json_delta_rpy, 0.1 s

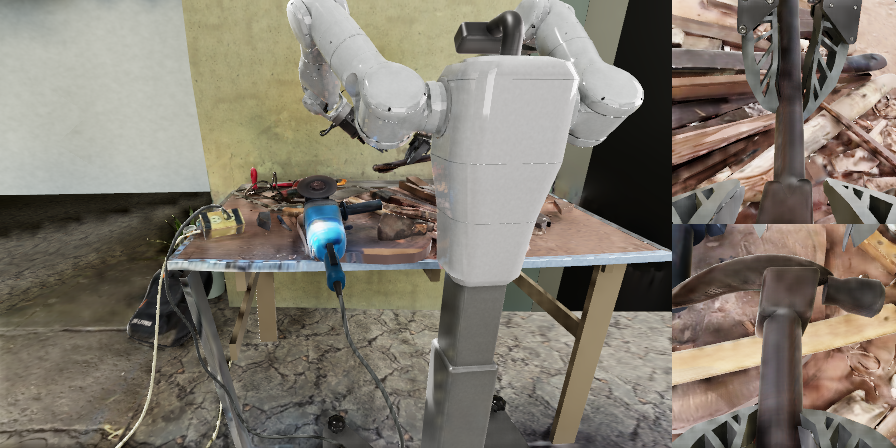R 460 24 202, -8 61 -79, 99 13 -1, 20. L 459 117 240, 1 -77 -64, -99 -10 12, 37. Camera -701 355 402, 94 -7 -33, -8 -100 0

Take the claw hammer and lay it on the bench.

{"right": {"grip": 0.00}, "left": {"grip": 0.48}}
